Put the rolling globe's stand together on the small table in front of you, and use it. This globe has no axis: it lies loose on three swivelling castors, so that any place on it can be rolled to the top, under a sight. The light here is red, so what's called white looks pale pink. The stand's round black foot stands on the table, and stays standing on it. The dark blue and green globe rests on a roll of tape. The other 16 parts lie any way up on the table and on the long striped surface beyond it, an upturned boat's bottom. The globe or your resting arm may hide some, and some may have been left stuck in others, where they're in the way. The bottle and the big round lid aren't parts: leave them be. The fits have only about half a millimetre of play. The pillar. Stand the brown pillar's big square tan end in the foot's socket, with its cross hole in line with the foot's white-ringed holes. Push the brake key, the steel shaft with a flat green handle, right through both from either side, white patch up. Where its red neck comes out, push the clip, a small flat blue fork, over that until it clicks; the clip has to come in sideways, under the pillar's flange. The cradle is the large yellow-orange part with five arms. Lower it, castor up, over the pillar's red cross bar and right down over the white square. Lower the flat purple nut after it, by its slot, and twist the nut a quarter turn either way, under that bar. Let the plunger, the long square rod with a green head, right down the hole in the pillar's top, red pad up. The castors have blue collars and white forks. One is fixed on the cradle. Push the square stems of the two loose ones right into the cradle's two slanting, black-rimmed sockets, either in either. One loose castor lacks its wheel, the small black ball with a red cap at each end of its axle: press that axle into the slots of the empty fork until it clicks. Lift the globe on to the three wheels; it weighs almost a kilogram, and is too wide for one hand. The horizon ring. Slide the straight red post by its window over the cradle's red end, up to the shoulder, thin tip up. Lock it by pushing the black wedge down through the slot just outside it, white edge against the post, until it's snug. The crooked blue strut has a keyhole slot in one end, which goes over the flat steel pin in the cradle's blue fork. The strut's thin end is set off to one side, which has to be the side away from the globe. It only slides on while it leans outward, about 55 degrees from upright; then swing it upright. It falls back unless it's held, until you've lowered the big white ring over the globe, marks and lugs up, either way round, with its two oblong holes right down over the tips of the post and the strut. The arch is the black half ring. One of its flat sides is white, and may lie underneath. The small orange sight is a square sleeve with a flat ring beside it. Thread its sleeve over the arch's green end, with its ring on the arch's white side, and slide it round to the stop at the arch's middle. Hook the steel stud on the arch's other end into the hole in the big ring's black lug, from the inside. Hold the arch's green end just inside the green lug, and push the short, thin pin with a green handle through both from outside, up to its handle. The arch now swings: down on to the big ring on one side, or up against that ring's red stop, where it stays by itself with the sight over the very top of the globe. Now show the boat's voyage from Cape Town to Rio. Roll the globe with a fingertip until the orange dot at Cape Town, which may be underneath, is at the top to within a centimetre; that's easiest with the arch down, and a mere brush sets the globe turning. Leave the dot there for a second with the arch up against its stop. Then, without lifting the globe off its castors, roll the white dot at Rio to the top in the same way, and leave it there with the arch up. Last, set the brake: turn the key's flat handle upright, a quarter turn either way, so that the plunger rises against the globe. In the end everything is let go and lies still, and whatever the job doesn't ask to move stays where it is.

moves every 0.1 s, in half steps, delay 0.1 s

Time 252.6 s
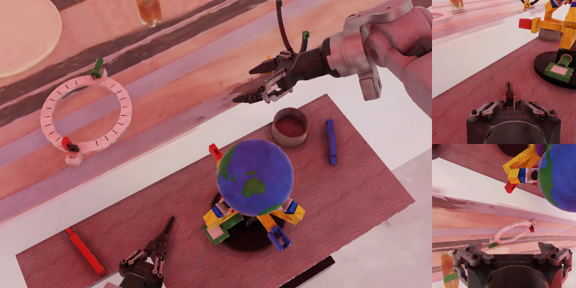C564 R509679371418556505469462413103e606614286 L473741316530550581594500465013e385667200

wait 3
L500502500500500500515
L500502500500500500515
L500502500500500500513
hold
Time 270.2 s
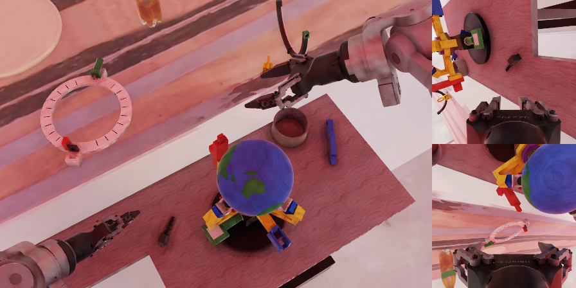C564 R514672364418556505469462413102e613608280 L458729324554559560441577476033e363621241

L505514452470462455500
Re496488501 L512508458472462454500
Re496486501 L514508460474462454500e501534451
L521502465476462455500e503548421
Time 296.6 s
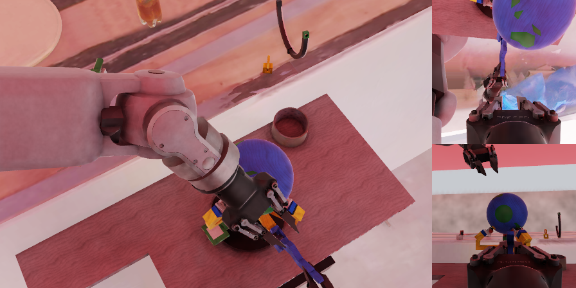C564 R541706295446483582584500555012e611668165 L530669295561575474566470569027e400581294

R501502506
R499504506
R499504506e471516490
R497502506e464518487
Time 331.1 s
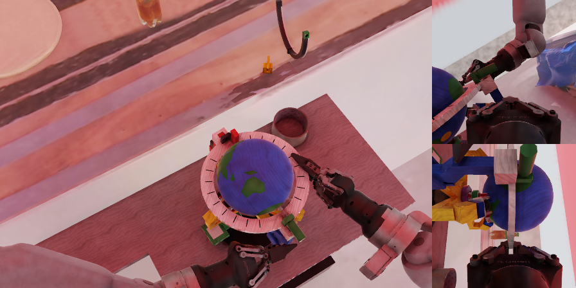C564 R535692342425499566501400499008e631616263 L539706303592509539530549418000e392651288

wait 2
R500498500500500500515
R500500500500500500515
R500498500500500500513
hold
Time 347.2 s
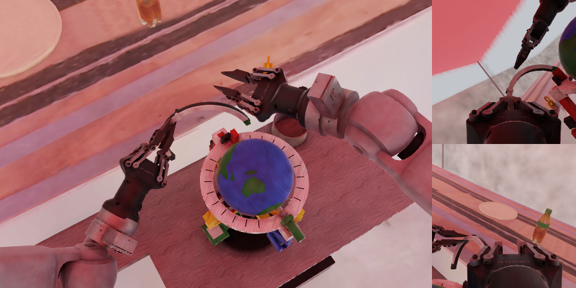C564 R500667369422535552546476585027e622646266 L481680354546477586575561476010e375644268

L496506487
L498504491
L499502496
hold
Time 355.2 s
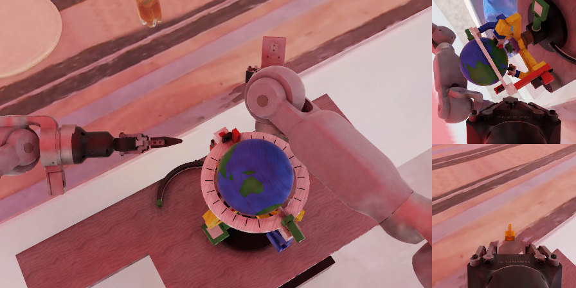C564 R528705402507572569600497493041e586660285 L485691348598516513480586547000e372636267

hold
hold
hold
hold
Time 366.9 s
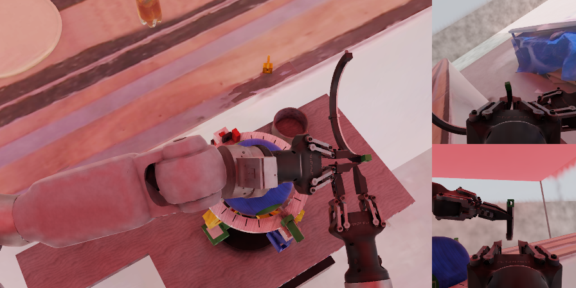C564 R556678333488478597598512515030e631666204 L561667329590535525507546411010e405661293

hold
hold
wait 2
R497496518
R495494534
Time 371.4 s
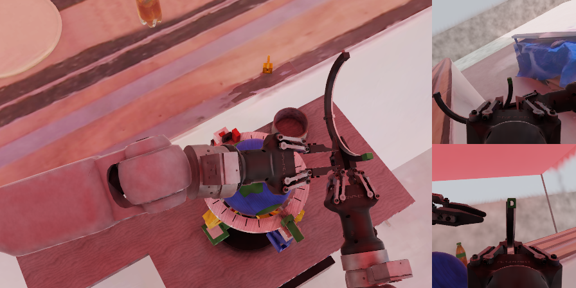C564 R553674343485480597596521519012e627672207 L549662326592531523511537408023e393657285

R498496500e494508491 L449486523457490469506
R498496500e494508491 L440486527452488464506
R494496497497496506490 L437486532452486464500
R489490494496492509490 L437488529450488466500
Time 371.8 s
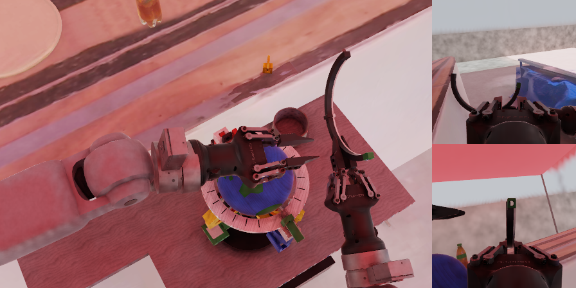C564 R553673343485480597596521520012e626673206 L540657328596516521520508402028e384655276

R482478490495488515490 L438488527450488464500
R478472488493484523490 L437488529450488464500e472498446
R471460484490478531490e509484485 L438490527450488464500e477498449
R467456481487474536490e510482482 L437486529450488464500
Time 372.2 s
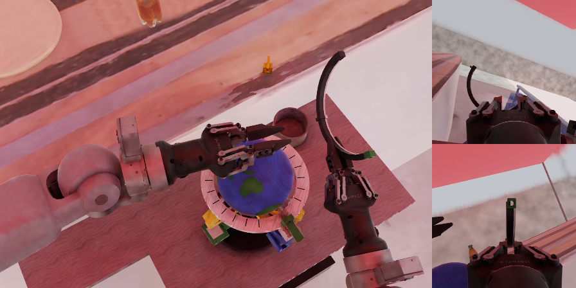C564 R550671342478483596589536527012e629670205 L527652333596496527523461411029e377653264

R464454477488474538490 L438488525450488466500
R464456477488474538490 L439486523450488464500
R464458477486472538490 L441486519452490464500
R464456477486472538490 L444486516452490464500
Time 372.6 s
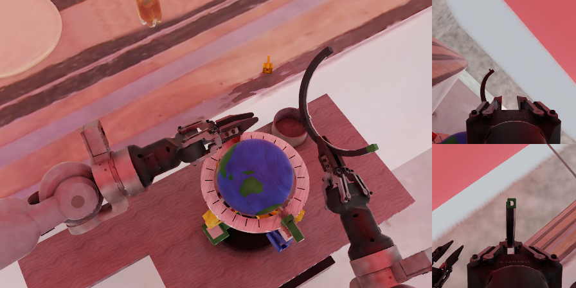C564 R543663338464485592568563537012e631666203 L514648338590482539514426434029e372649256

R465454479486474538490 L452486515459492470500e485484471
R465454479486474538490 L461488511465494473500e489488473
R465454479488472538490e493508493 L479486514472494478500
R465456479488472538490e489516492 L495488515478496486500
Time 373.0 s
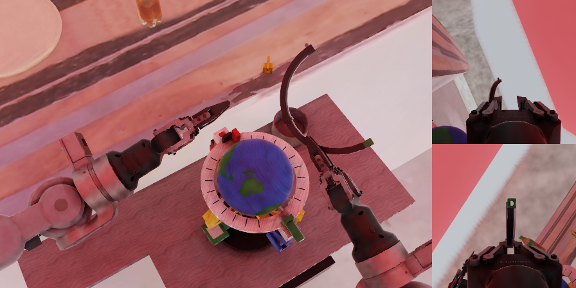C564 R536655333451483586540583539012e632664203 L505645342583476551499409459029e370647251

R471464482487478534490 L520484522489498492500
R474468485490480531490 L539484530497500495500
R476472485493484525490 L543486531
R483480491495488517490 L537492530
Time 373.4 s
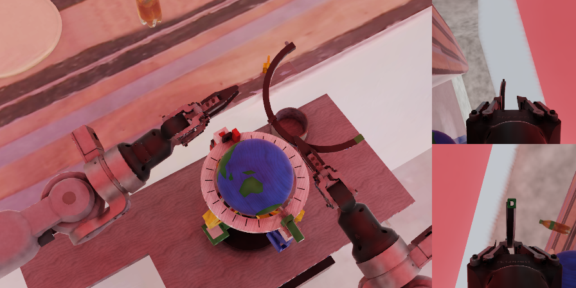C564 R530649330442478579513593535012e631666202 L510641347581475553493406466029e374654253

R491488494498494508490 L519498516
R498492500 L505504507
R500496500 L500508502
R500496500 L500506502
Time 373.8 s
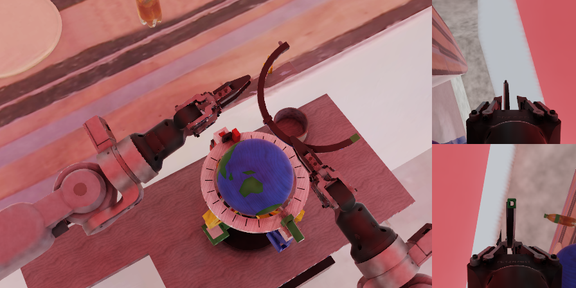C564 R528648329441476577506594534012e630667202 L513640350580474554493406466029e377660256

R498496500 L500504500
R498496500 L500504500
R500496500 L500504500
R500496500 L500506502
R500496500 L500506502
L500504502
hold
L500504500
L500504500
L500504500
L500504500
L500504500
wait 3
L516498511
L527496519
L527490519498500500500
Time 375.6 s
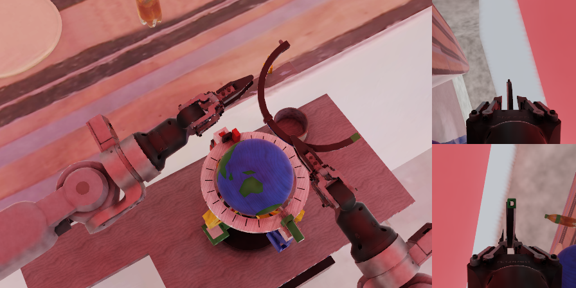C564 R528647329441476577506594534012e630667202 L515641351581475554494406466029e379661257

L521494516
L515494509
L513496509
L512494511
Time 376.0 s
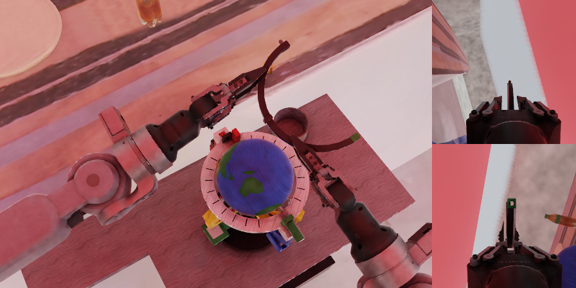C564 R528647329441476577506594534012e630667202 L519640353581476554494406467029e383665261

L512494511
L513496509
L513496509
L511494508
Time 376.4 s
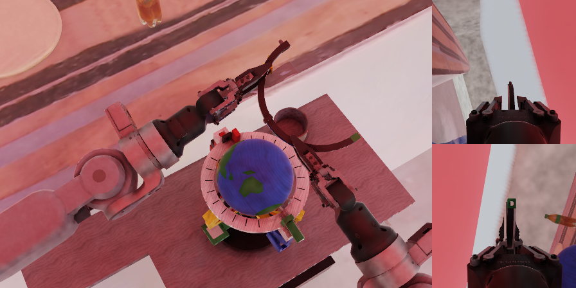C564 R528647329441476577506594534012e630667202 L521639355581476554494406467029e385667262

L505496505500500500471
L502498502500502500471
L500498500500502498481
L500500502500500500489
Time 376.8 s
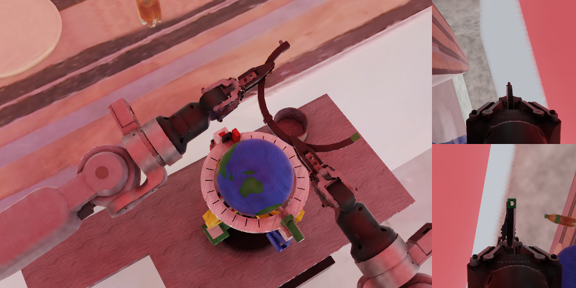C564 R528647329441476577506594534012e630667202 L522639356581476553494406467012e386668264

L500500502500500500489
L500500502500500500489
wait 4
R500500500500500500514
R500500500500500500514
R500500500500500500512
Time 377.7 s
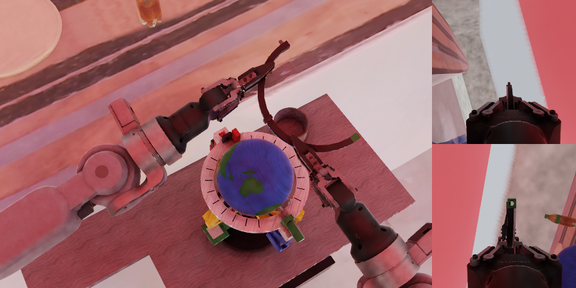C564 R528647329441475577506594535017e630667202 L522639356581476553494406467012e386668264

L500498498
L503496496
L503498496
L500496498
L500496498
L500496498
L501496496
L501496496
L500496498
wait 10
R517508477
R533514456
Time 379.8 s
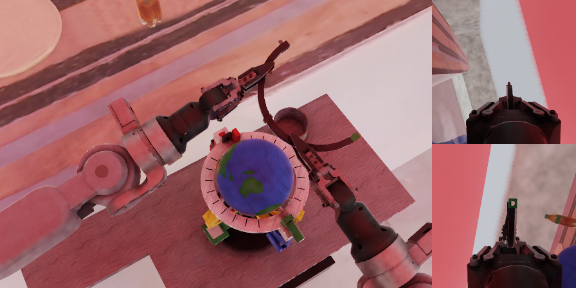C564 R529647328441475577506594535024e631665201 L522639356581476553494406467012e386667264

R546524444 L478482506
R550526442 L455464514
R552540465 L439452519
R551548488 L437452518
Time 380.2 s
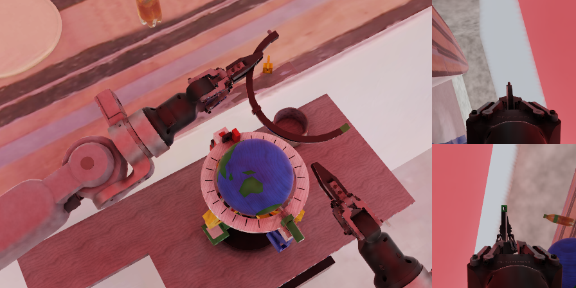C564 R537650319441474577505593535024e637652194 L518635357581476553493406467012e383664263

R558552505498500500517e503484486 L447464512505498507490
R559550510498500500517e498494487 L460476505510496512490
R570534497498502498513 L477494493514494521490e479468484
R573516480 L486502489519492526490e481468484
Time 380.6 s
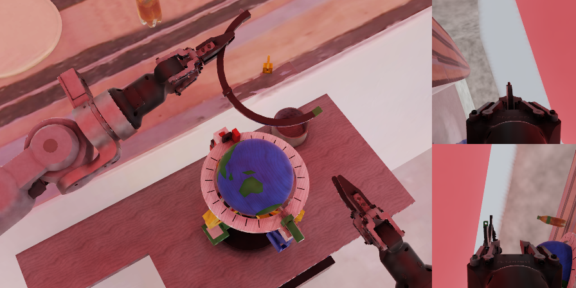C564 R548659318440475576505594535039e639644191 L506627360581478554500407462012e375653260

R577504462 L491508484524490533490
R580502454 L489510482527488538490
R566506462 L490510478529488540490
R552508471497500493500 L492512478529488540490
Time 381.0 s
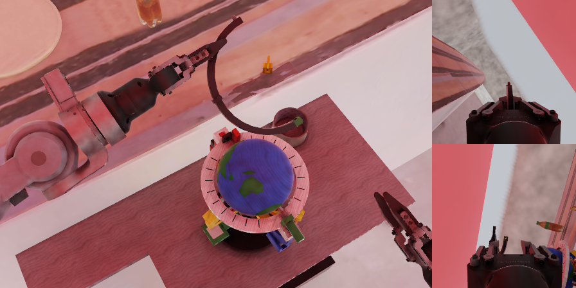C564 R564658311441474577505593535041e644622195 L503628357581488558526419447012e370643257

R530514494494500489500 L492512478529488540490
R512520512493500484500 L492512478529488540490
R492522539494502478500 L492512478529488540490
R479524557493504472500 L490512478529488538490
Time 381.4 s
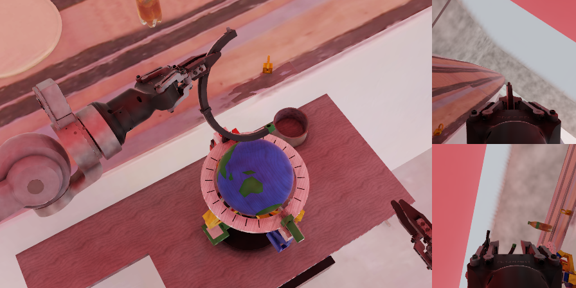C564 R569662311440483578514594531041e644611200 L501631354577499564552444436012e367631254

R464524579492504468500e496586458 L490512478531488539490
R454528591491504462500 L492514478531490539490
R453522605494506460500 L492514476532490537490
R452520609494508458500e448722504 L490514478532490537490
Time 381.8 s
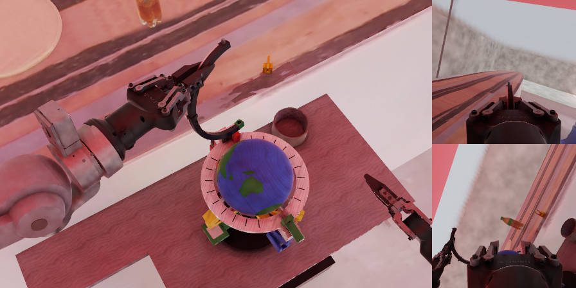C564 R563672324440505580536590522041e644624194 L499632351572503570568473432012e365622252

R450516610494506458500e441698560 L490516476532492535490
R448516610494506460500 L490516478534492535490
R448524610492506458500 L490518478534492535490
R444532609488504457500 L490518478534494535490
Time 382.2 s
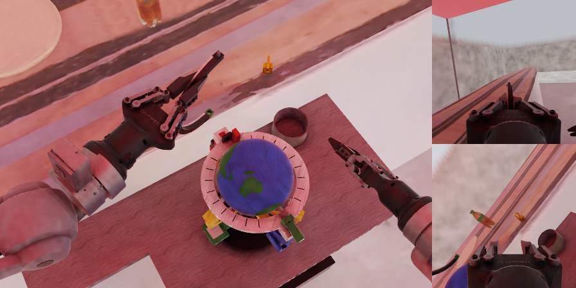C564 R553682347452533581568572511041e633663206 L496634346565502576575514436012e365617251

R463512566494500476500 L492514486519496520490
R483492525 L497510495503498507490
R504500503 L498504500
hold
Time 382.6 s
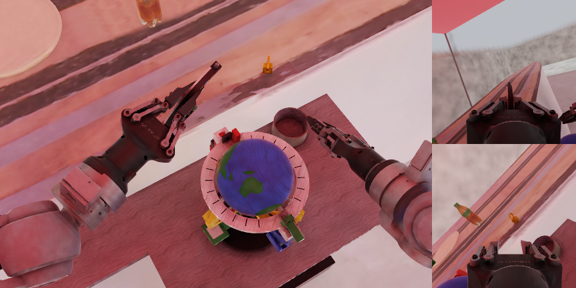C564 R547684358458542580578562508041e626673223 L495636344563501578574530440012e365615250

hold
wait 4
R491512523498502489500 L497502495509504506490
R481522543494504480500 L494506491520510514490
R462528568491504472500 L488518488526514523490
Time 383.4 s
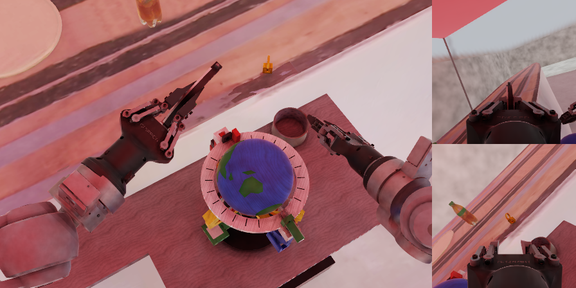C564 R547686361462546580581558506041e624673228 L495635343565499576571536440012e365611250

R460532582490504466500e450498633 L482520486530514526490
R451536592489504461500e439482647 L480522486533516529490
R455540597488504457500 L478522486535516531490
R448542598486504458500 L476522487535516531490
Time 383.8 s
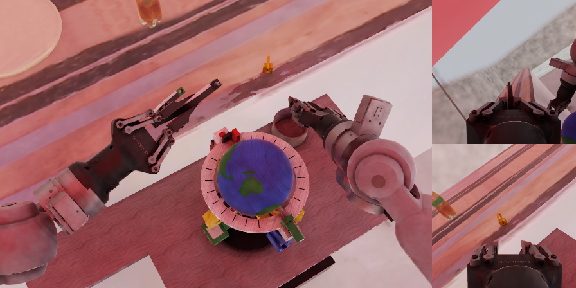C564 R540694377479560577594535499041e613673252 L494637338575495566554562443012e367598248

R452544599486506458500 L478520486535516529490
R458538588489506463500e413444613 L478520490537516530490
R465536575490504467500e422434597 L478520488537516530490
R482526560493504472500 L476518489535516529490
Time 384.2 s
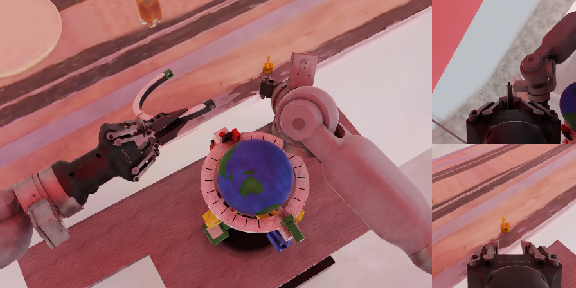C564 R531702395499570571599508494041e595666276 L491641333584495554532585458012e369590246

R483522544494504480500 L478518488535516529490
R491512523496502489500e478462530 L478516490537516530490
R498504508e506460520 L478516488537518530490e509474494
R506496503 L478514488539518530490e511472494
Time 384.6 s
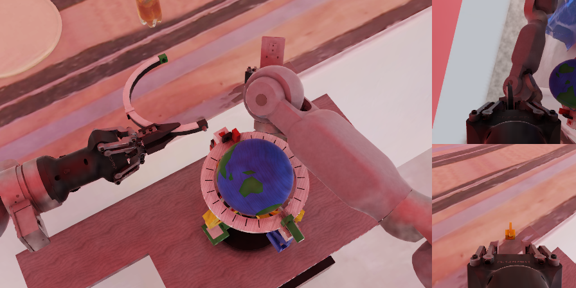C564 R527706402508572569600497492041e586658286 L488644329591501541508598480012e370585245

L478516488537516530490
Re513470509 L480514488537516530490
Re516460513 L480514488539516530490
R506496503 L480512490539516530490
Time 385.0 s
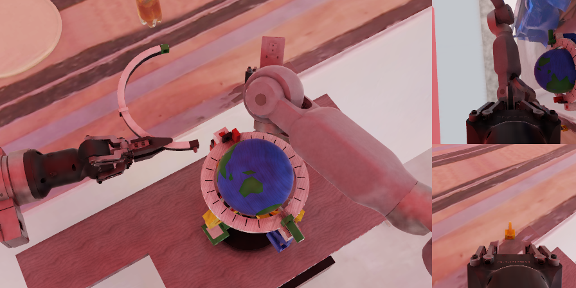C564 R528706402508572569600496492041e588654288 L485647324595512530485599508012e372580243

R502498502 L478512488537516530490
L480510488537518530490
Re509472508 L480512488539518530490
Re510466510 L482510488539518528490
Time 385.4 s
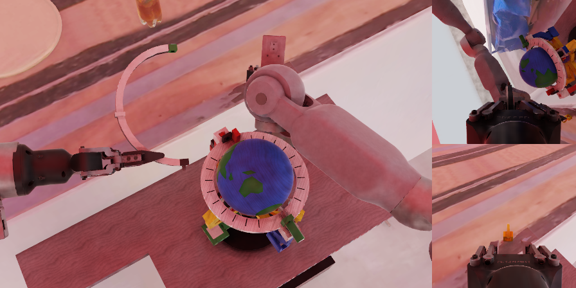C564 R528706402508572569600496492041e589650289 L481650320594526521468587537012e374576239

R504496503 L482510486539518528490
L483510484539518528490
L485510481537518528490
Re505480505 L487510481537518530490
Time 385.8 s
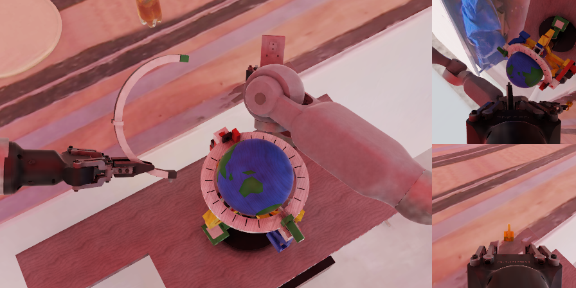C564 R528705402509572569600496492041e590647290 L478652317591538519459568561012e376571235

Re507476505 L485510481537518530490
R504496503 L489508484534516525490
L491508484530514522490
L492508486521512516490
